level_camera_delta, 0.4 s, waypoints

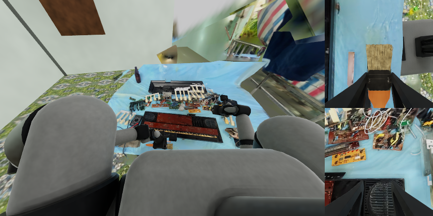R 411 530 480, 1 73 68, 99 10 -13, 39. L 16 590 230, 42 91 -7, -9 -4 -100, 34. Base. Camera 662, 0 72 69, 100 0 0

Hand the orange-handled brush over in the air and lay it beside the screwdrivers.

R527514509496508488501 L504521488506506508466 B500500500
